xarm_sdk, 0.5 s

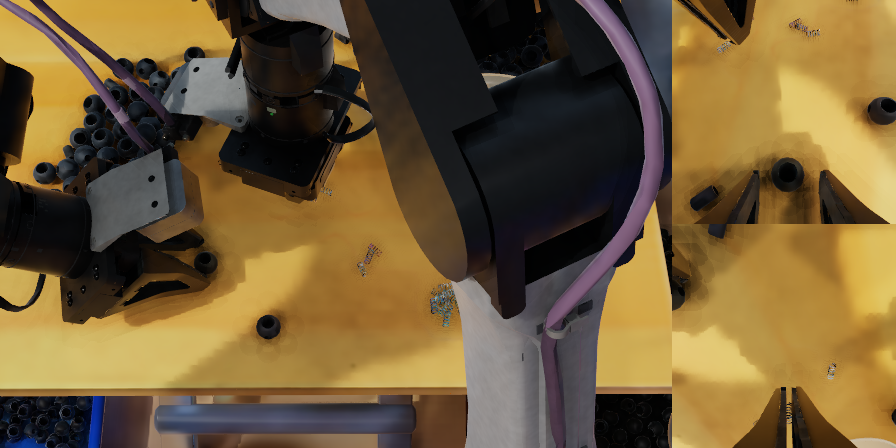R 292 -42 48, -1 -1 -100, 93 -36 -1, 2. L 245 38 18, 14 -77 -62, -98 -19 2, 31. Camera -150 -74 755, 50 0 -87, 0 -100 0
right.set_servo_cartesian([292.0, -42.4, 48.0, -179.5, 0.5, 68.7])
right.set_gripper_position(22)
left.set_servo_cartesian([245.0, 37.7, 18.1, 178.3, -51.6, -77.9])
left.set_gripper_position(292)

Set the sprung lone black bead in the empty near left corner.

right.set_servo_cartesian([292.0, -42.4, 48.0, -179.4, 0.6, 68.8])
right.set_gripper_position(0)
left.set_servo_cartesian([246.2, 37.3, 11.8, 178.4, -51.4, -77.5])
left.set_gripper_position(283)
